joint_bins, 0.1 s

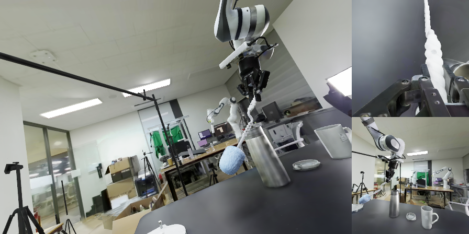R joints -18 4 21 -120 21 119 57, 536 95 333, -6 32 -95, 92 39 8, 23. Camera 21 411 263, 98 -3 21, 5 -94 -34

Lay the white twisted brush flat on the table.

127 133 127 126 136 131 124 0
